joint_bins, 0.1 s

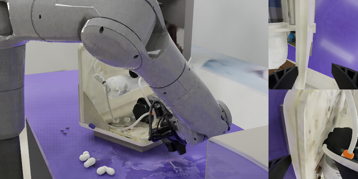R joints 5 -31 -53 -81 -59 -30 -50, 407 -173 63, 8 89 -45, -19 46 87, 62. L joints 129 79 -117 -72 -44 -36 -65, 518 161 295, 13 6 -99, -47 88 -1, 58. Camera -54 -954 468, 41 86 -31, 90 -43 1

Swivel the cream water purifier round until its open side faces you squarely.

128 128 128 128 128 128 128 171 128 128 128 128 128 128 128 165
